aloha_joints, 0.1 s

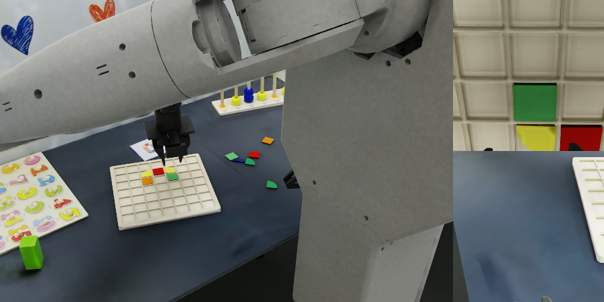R joints 41 -39 26 129 -1 -4 23, 190 -5 118, 38 86 -33, 91 -41 -1, 10. L joints 59 43 -93 -102 -50 -46 62, 472 91 58, 1 -1 -100, 41 91 -1, 35. Camera -370 612 779, 63 -51 -58, -63 -78 0
[1.030, 0.752, -1.625, -1.774, -0.868, -0.799, 1.079, 0.38, 0.711, -0.678, 0.456, 2.249, -0.012, -0.063, 0.399, 0.11]

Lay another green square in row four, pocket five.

[1.024, 0.694, -1.621, -1.760, -0.805, -0.720, 1.148, 0.40, 0.711, -0.678, 0.456, 2.249, -0.012, -0.063, 0.399, 0.12]
